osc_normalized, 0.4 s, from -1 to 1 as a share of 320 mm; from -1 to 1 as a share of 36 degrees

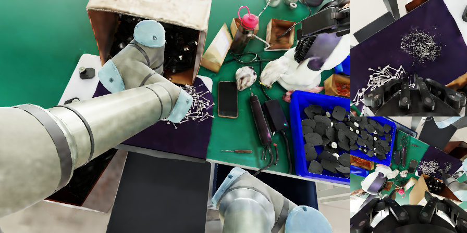R 373 -362 433, 48 -1 -88, -1 100 -2, 88. L 498 -29 35, 0 0 -100, 78 62 1, 20. Camera 81 19 747, 42 -15 -90, -18 -98 8

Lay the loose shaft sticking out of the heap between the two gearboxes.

[0.000, 0.000, 0.000, 0.000, 0.000, 0.000, -1.00, 0.000, 0.000, -0.033, 0.000, 0.000, 0.000, 0.54]
